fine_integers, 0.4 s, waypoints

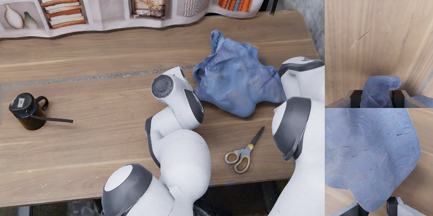R 533 -554 65, 37 15 -91, 41 -91 1, 20. L 591 -201 67, 31 -39 -87, 95 20 25, 33. Camera 2 -31 1127, 47 -6 -88, -12 -99 0
53292,-55370,6541,-29377,-6330,-6251,1963,59061,-20098,6716,17177,19873,-1304,3308

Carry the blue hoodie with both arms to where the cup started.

53670,-53979,4002,-29056,-6396,-6459,1680,60149,-23916,3972,17512,19463,-1456,0
